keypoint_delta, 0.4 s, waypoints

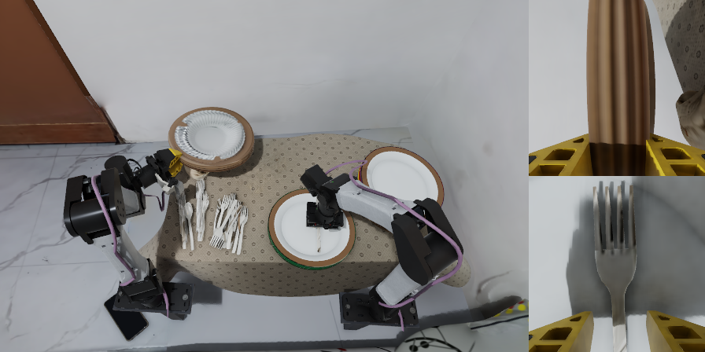R 190 919 380, 0 100 5, 100 0 -8, 34. L -242 826 553, 75 8 65, -4 100 -7, 29. Camera 965, 2 86 51, 100 -2 0

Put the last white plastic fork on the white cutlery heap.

R502513498502500500493501501 L500500500501471502499529498
